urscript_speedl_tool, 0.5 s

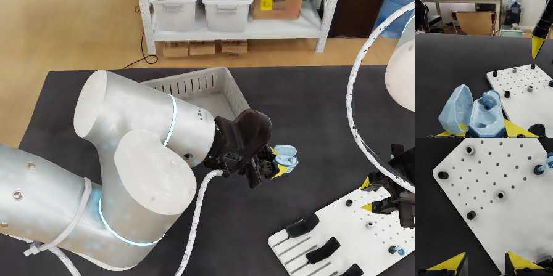R 287 550 335, -19 94 28, -11 26 -96, 31. L 132 541 402, 80 58 15, 19 0 -98, 22. Camera 681, -1 75 66, 100 1 0

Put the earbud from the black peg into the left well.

speedl(in_tool([0.085, 0.080, 0.008, 0.13, 0.09, -0.11]), a=5) # right
rq_move(158) # right
speedl(in_tool([0.000, 0.000, 0.000, 0.00, 0.00, 0.00]), a=5) # left
rq_move(255) # left
